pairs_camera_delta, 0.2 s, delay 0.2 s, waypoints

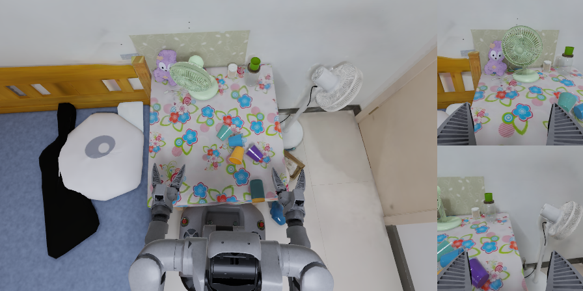R 306 112 1159, 5 -76 64, 100 7 0, 119. L -216 92 1153, 3 -76 64, 100 4 0, 119. Camera 1363, 1 -33 -94

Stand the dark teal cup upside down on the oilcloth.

R: position x=-7 y=-19 z=+9 rotation rx=-1.9 ry=-2.8 rz=-7.9
